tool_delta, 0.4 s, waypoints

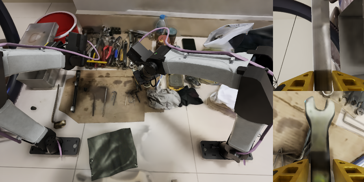R 25 529 344, -14 92 37, 89 -5 46, 29. L -403 429 427, -91 11 40, 10 99 -3, 23. Camera 617, -1 89 46, 100 1 0

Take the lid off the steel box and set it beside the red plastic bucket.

R542527471502512506471 L550484512504495497477
